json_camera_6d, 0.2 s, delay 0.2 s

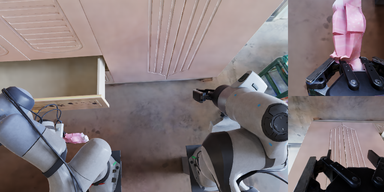R 238 -21 678, -4 -21 98, -100 8 -2, 88. L -516 295 1250, 34 29 90, 8 94 -33, 30. Camera 1445, -1 -31 -95
{"right": {"position": [0.238, -0.021, 0.678], "rotation": [0.069, 0.976, 0.207, -0.997, 0.075, -0.023], "gripper": 0.088}, "left": {"position": [-0.516, 0.295, 1.250], "rotation": [0.939, -0.178, -0.294, 0.076, 0.942, -0.328], "gripper": 0.030}}

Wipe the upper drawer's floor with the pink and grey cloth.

{"right": {"position": [0.238, -0.021, 0.678], "rotation": [0.069, 0.976, 0.208, -0.997, 0.075, -0.023], "gripper": 0.088}, "left": {"position": [-0.518, 0.323, 1.332], "rotation": [0.944, -0.177, -0.277, 0.084, 0.944, -0.319], "gripper": 0.000}}
